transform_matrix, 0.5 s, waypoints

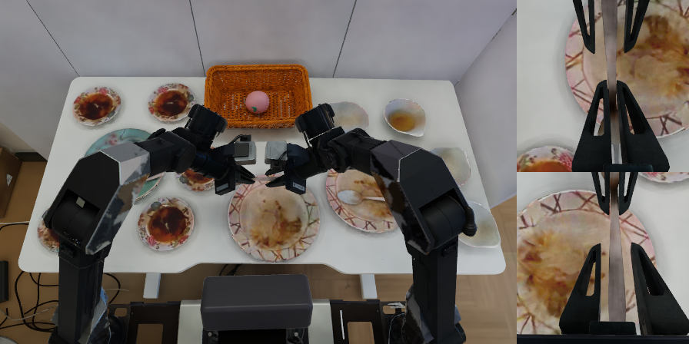R 332 -34 123, 0 70 -71, 100 -1 0, 26. L 331 15 124, 0 -70 -71, -100 0 0, 9. Camera 2 -2 856, 43 -1 -90, -1 -100 0
right matrix: 0.009 1.000 0.004 0.332 0.710 -0.009 0.704 -0.034 0.704 -0.004 -0.710 0.123; gripper: 0.026
left matrix: -0.003 -1.000 -0.001 0.331 -0.711 0.003 -0.703 0.015 0.703 -0.001 -0.711 0.124; gripper: 0.009

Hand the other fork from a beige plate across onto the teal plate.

right matrix: 0.009 1.000 0.001 0.331 0.710 -0.007 0.704 -0.076 0.704 -0.006 -0.710 0.146; gripper: 0.028
left matrix: 0.005 -1.000 -0.002 0.333 -0.716 -0.002 -0.698 0.036 0.698 0.005 -0.716 0.121; gripper: 0.000
